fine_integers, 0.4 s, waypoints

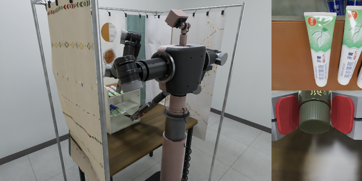R 425 23 63, 65 24 -73, 16 -97 -18, 23. L 402 120 364, 39 -1 -92, 4 100 1, 106. Camera -596 848 805, 72 -60 -34, -64 -77 0
42480,2330,6287,-27236,-1238,-10353,2296,40225,11978,36386,557,27407,-23,10600

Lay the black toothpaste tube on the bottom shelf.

43885,2749,4342,-27254,-1243,-10375,2197,40219,11978,36384,560,27408,-22,10573
